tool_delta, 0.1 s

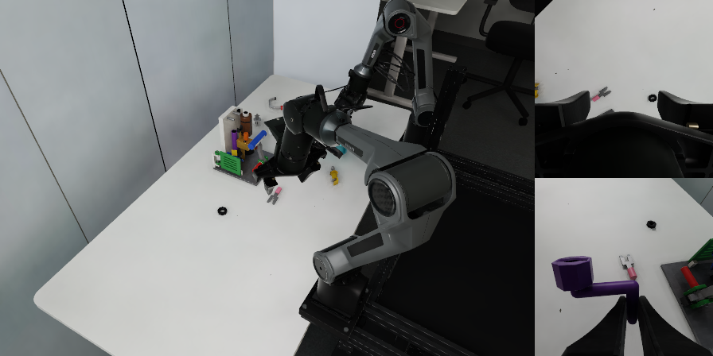R 107 762 890, -62 61 -50, -71 -16 69, 11. L 40 614 638, -12 97 22, -89 0 -46, 77. Camera 851, 0 69 73, 100 0 0

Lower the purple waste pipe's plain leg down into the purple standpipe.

R509500481509514495489 L500500500500500500500
